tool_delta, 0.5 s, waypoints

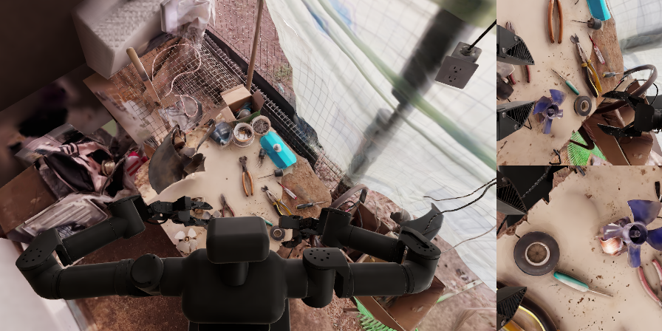R 171 1291 253, -40 91 5, 13 0 99, 86. L -141 1164 296, 76 64 10, 12 1 -99, 47. Camera 1354, 1 91 40, 100 -1 0

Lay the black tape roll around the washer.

R502499553504500490499 L500500500500500500499
